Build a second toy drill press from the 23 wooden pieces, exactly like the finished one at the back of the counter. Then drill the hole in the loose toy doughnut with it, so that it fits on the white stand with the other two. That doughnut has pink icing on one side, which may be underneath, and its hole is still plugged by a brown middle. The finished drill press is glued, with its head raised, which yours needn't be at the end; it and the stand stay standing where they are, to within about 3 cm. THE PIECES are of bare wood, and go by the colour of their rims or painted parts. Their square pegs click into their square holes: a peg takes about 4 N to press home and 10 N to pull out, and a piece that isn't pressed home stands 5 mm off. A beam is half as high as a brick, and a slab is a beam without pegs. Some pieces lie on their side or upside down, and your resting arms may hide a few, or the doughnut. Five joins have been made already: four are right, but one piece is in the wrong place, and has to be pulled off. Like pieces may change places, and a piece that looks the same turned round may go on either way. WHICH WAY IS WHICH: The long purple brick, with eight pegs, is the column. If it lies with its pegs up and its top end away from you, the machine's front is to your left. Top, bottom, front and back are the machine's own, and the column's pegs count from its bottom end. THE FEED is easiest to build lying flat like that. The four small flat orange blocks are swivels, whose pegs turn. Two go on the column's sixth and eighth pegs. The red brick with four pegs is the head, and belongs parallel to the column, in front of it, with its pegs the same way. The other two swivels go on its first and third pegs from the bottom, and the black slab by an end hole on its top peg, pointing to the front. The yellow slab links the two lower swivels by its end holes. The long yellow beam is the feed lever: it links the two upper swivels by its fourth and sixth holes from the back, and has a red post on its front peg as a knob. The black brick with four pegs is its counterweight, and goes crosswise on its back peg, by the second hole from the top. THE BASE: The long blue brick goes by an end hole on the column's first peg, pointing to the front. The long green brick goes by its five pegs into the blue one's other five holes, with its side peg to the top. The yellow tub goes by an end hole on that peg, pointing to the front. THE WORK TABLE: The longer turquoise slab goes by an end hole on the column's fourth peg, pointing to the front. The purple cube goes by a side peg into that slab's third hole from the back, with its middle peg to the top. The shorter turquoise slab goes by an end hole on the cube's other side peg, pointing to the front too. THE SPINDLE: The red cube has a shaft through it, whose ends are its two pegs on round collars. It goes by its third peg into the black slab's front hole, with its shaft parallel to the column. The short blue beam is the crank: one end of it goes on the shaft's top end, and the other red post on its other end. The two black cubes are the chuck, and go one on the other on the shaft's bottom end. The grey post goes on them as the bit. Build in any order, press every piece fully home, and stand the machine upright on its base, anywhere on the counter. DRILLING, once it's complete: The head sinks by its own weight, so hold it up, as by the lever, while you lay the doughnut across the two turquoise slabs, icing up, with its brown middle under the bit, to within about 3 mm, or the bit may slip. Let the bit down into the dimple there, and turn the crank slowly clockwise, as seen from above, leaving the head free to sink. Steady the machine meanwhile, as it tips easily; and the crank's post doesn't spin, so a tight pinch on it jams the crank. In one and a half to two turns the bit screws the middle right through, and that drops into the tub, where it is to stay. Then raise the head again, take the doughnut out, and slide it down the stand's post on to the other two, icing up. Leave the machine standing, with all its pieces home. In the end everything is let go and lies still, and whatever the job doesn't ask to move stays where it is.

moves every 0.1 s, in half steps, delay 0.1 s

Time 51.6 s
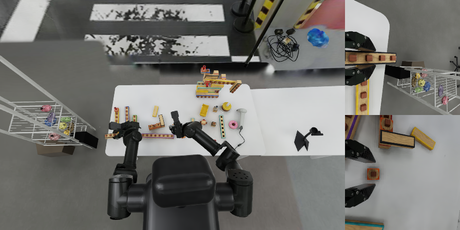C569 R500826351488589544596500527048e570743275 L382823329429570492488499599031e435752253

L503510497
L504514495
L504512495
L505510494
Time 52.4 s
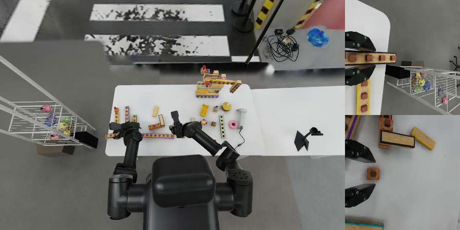C569 R500826351488589544596500527048e570743275 L382824329429570492488499599031e434752254

L505510494
L505510494
L506510492
L506510492
L505510494
L505510494
L503506497
L502500501500500500490
L502500501499500502514
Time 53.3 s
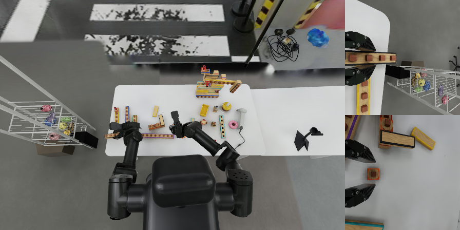C569 R500826351488589544596500527048e570743275 L382824329429569492488499599031e434752254

L501502498499500502514
L501502498500500500511
L501502498500500500505
hold
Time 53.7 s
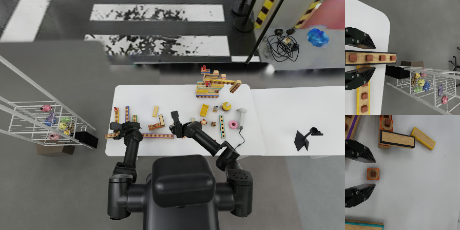C569 R500826351488589544596500527048e570743275 L382824329428569492488500599042e434751254

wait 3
R499510507
R499520514
R496526515
R494528513e486488520
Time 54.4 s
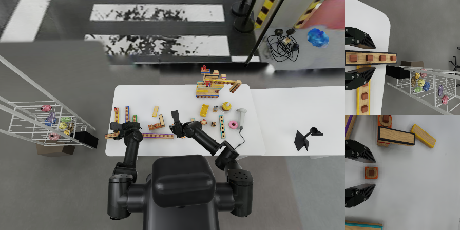C569 R500829353488589544596500526048e569743276 L382824329428569492488500599042e434751254

R495522509e492488519
R499512507
R497504503500498500460
R496500499500498500460
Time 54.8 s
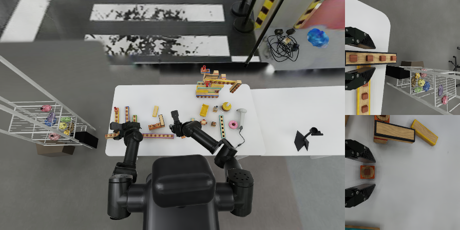C569 R500833354488589544596500526044e567741279 L382824329428569492488500599042e434751254

R496500499500500500460
R496500499500500500470
R496500499500500500470
R498500499500500500470
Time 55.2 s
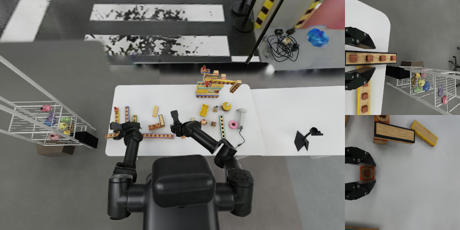C569 R500833355488589544596500527030e567741279 L382824329428569492488500599042e434752254

R498482499500494500490 L514486501
R497464497500490500490 L529472503
R496464492502478501490 L538466508501504498500e510506485
R494474485502468501490 L539464509500506497500e532510480
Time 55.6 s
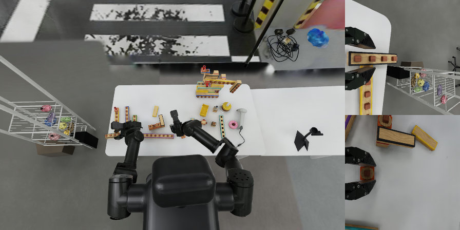C569 R499829353485589542595500533030e570740280 L386821330428569492489500599042e435752253

R498484480501464498490 L527476514497518495500
R494484479501464498490 L516490521496528492500
R495484478501464498490 L503492525497532495500
R493484477501464498490 L507492529497534495500
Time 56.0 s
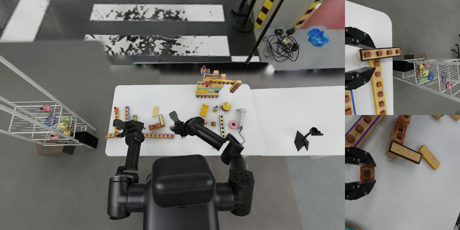C569 R497825349475589537583500555030e576736283 L391817333430572502504502600042e436753248

R495484478501464498490 L508492532495534496500
R493484477503464500490 L506492531495534496500
R495486478503464500490 L508492532495534493500
R495486475500462500490 L506490531494534495500
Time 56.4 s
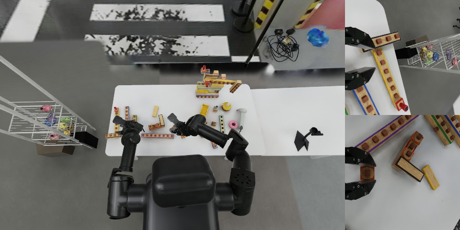C569 R496822344465589530566500575030e581731287 L394816340436575516529505595042e429753245

R496486476501462498490 L505490532495534496500
R498486477501464498490 L508492532497534495500
R495486475500464500490 L506492531497534495500
R496486476501464498490 L505490532495534496500
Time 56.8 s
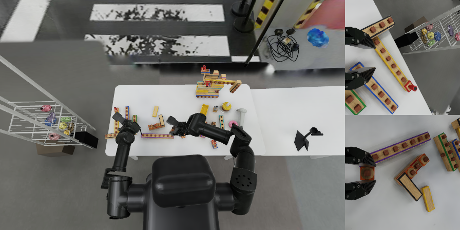C569 R494820338459589519543501590030e585725291 L396816346446579528553506585042e421750245

R496488476501464498490 L505490535495534496500
R495488475503464500490 L505490535497534495500
R496492476503464500490 L502492533495534496500
R496496473500464500490 L502492533495532496500
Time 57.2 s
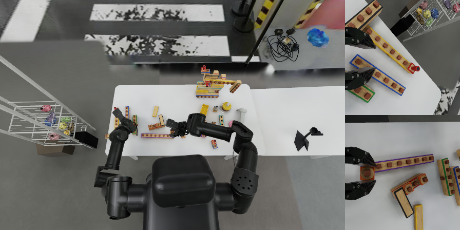C569 R493818332455589508518500598030e586720294 L399815353458582538573506568042e413746247

R498510483500476500490 L503492534494532495500
R501524496501488498490 L503494534494534495500
R503520497 L502494535495534496500
R500508497 L501494534495534496500
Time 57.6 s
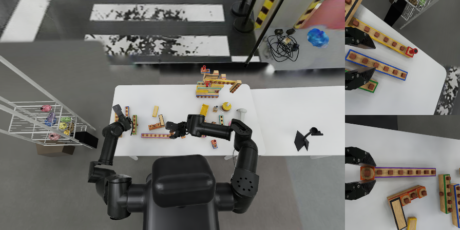C569 R492820330454589502503499600030e586717296 L401815359472586544588504548042e406740253

L501498534495532496500
L499500533495532496500
L499500520497520497500
L493504515497516500500
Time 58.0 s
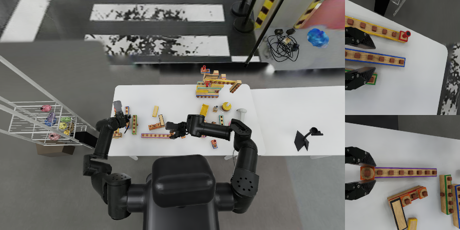C569 R493820330455589502503499600030e585718296 L402816366486588546596502527042e402733261

L499512514497520497500
L494510513497518497500
L492504509498510499500
L493506505
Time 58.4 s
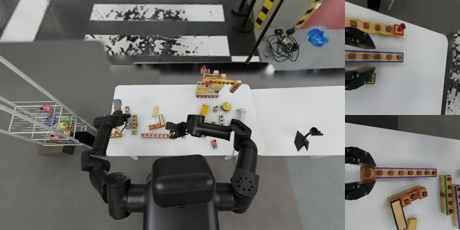C569 R492820330454589502503499600030e585718296 L403818368494589546599500514042e401730265

L495508506
L497510507
L501510508
L499506507
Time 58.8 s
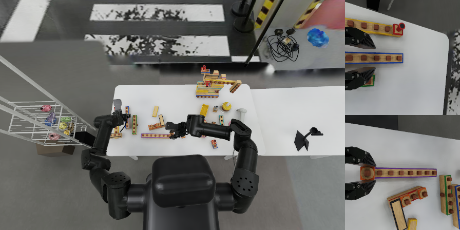C569 R492820330454589502503499600030e585718296 L402820369494589545599500514042e402729266

L499500504
L499498504
hold
hold
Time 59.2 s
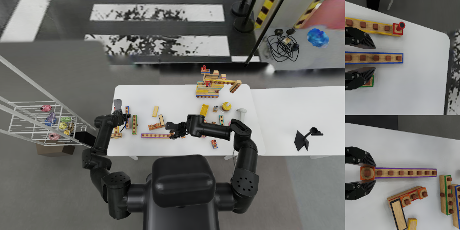C569 R492820330454589502503499600030e585718296 L402821369494589545599500514042e402729267

L500496503
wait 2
R504502498
R508504496497498500490
R507504498
R505502504
R503502503
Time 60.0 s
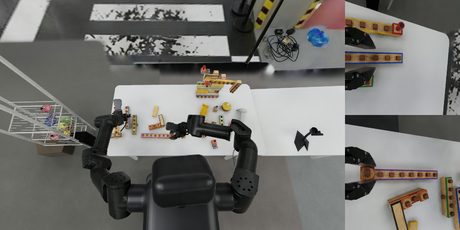C569 R493821329454589500501501600030e585718296 L402821370494589546599500514042e402729267

hold
R502502501
R502502501
R502504501
R502504501
R500504500
R498504499
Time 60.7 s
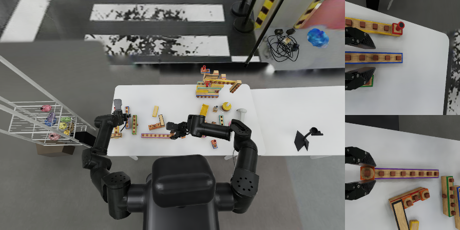C569 R493822329454589500502501600030e585718296 L402821370494589546599500514042e402729267

R497504500
R497504500
R499504502
R500506500
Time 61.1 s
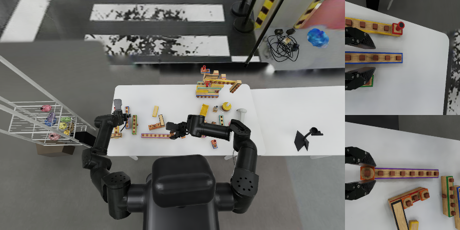C569 R493822330454589500502501600030e585718296 L402821370494589546599500514042e402729267

R500504500
hold
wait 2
R500504500
R501508498
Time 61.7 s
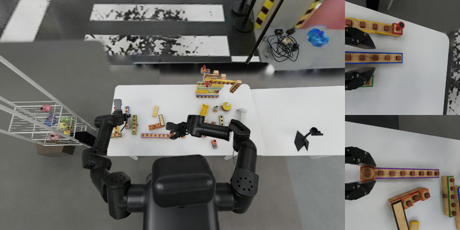C569 R493823330454589500502501600030e584719296 L402821370494589546599500514042e402729267

R501510498
R503512497
R505512497
R505510497
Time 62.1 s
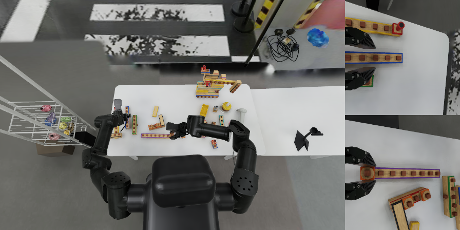C569 R493824330454589500502500600030e584719296 L402821370494589546599500514042e402729267

R507508495500500497490
R507508495
R507508495
R507508495
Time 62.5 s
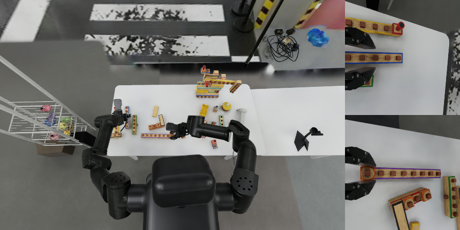C569 R493825330454589500501500600030e584719295 L402821370494589546599500514042e402729267

R507508495
R507508495
R507508495
R507508495
R507508495
R507508495
R503504497
R500500500500500500490
R500500500500500500514
R501502498500500500513
R501502498500500500511
R500500500500500500505
hold
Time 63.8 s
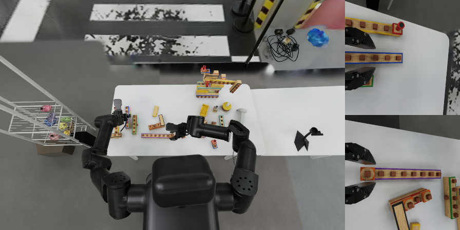C569 R493825329454589500501500600041e584720295 L402821370494589546599500514042e402729267

hold
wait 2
L499516507
L497530516499500502500
L500534516
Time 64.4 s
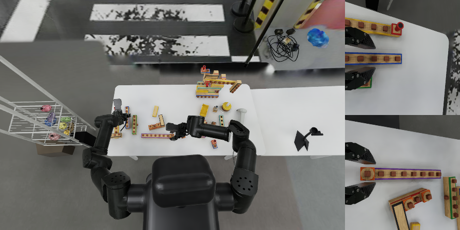C569 R493825329454589500501500600042e584720295 L401822371493589546599500514042e404729268

L501530514
L498526512
L500528510
L501520508
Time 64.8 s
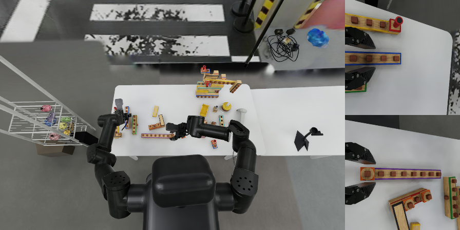C569 R493825329454589500501500600042e584720295 L401828374493589545599501514042e408729273

L501514506
L500506503500500500460
L502502501500502500460
L503502500500502500467
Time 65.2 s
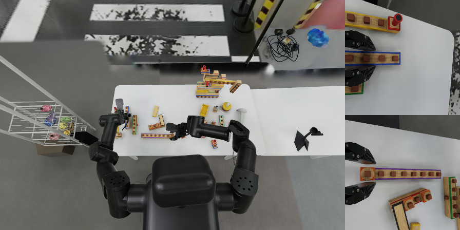C569 R493825329454589500501500600042e584719295 L401830375493589545599501514032e410729276

L501502498500500500470
L500502500500500500470
L500502500500500500470
R510482500 L500482500
R518462500 L500460500
R537466505500492500507 L509444489501502498490
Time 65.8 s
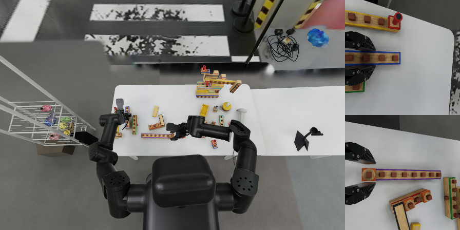C569 R494823329455589500501501600042e586718295 L402828375493589545599501513031e409729275

R549478509502484501507 L519438477503504500490
R545492508501488498505 L519456477
R549502506500484500500 L530468470500504500490
R557508505502478501500 L537470458500506500490
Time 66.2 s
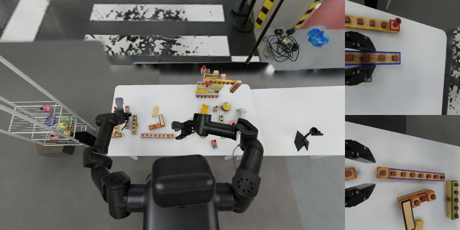C569 R503819330454589496492500600048e593714295 L405818371494589545599501511031e403729267

R575516512501482498500 L539472455500506500490
R558514508498484499500 L537478455
R543512507501486498500 L536482459500504500490
R536512506501490498500e509506492 L529486464
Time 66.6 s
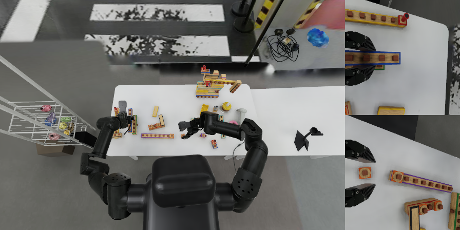C569 R514821331455589490478500598048e597712294 L414813362496589545600501508031e400732260

R526508503498494499500e506508492 L516490477
R507512501500496500500 L510506485501502498490
R497514500 L504516488
R495516496 L504520488500502500490e509512489
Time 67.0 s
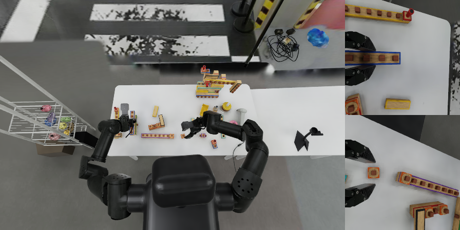C569 R518824332456589488474500596048e598713293 L417813357497589546600500507031e399733255

R498514496500498500500 L508516491e509512492
R500508497 L508508496
L502506501
L500510503
